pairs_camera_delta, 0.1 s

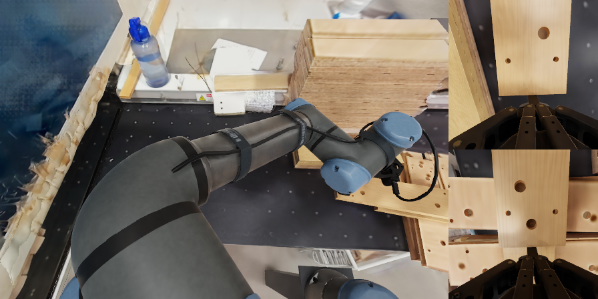R 740 175 615, -2 47 88, 21 -86 47, 0. L 354 111 663, 5 50 87, -21 85 -48, 0. Camera 742, -1 -49 -87

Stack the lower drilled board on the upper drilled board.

R: position x=+13 y=+3 z=+0 rotation rx=-0.1 ry=-0.6 rz=+0.2 grip=-1 | L: position x=+20 y=+3 z=-4 rotation rx=+0.0 ry=+0.2 rz=-0.6
